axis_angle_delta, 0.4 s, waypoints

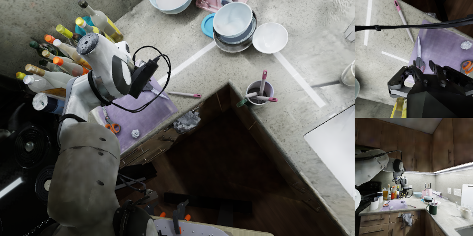R 703 148 97, -1 -3 -100, -83 55 -1, 48. Camera 450 -201 852, 14 26 -96, 3 -97 -26

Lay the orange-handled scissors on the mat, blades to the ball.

position: -0.1 -0.3 -8.1; rotation: 0.74 -0.13 0.66 1.7; gripper: 4.8
